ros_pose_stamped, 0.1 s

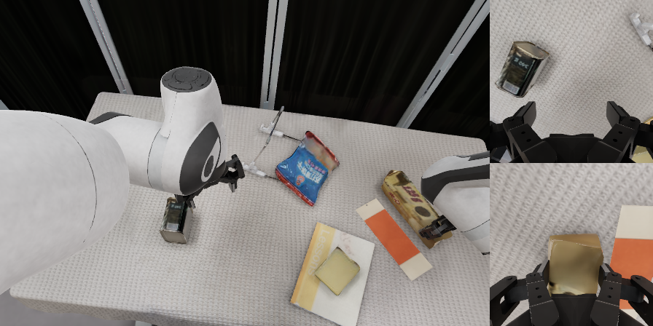R 460 -392 34, 13 12 -98, -63 78 1, 53. L 413 138 161, -5 -4 -100, 53 -85 1, 85. Camera 85 25 831, 53 7 -85, 13 -99 0
right_pose: {position: {x: 0.4602, y: -0.3921, z: 0.0344}, orientation: {x: -0.330, y: 0.940, z: 0.033, w: 0.081}}
right_gripper: {position: 0.0534}
left_pose: {position: {x: 0.4127, y: 0.1376, z: 0.1614}, orientation: {x: 0.961, y: 0.277, z: -0.027, w: 0.011}}
left_gripper: {position: 0.0846}

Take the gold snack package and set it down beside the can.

right_pose: {position: {x: 0.4583, y: -0.3778, z: 0.0732}, orientation: {x: -0.337, y: 0.937, z: 0.034, w: 0.080}}
right_gripper: {position: 0.0395}
left_pose: {position: {x: 0.4210, y: 0.0963, z: 0.1715}, orientation: {x: 0.936, y: 0.346, z: -0.059, w: 0.031}}
left_gripper: {position: 0.0848}
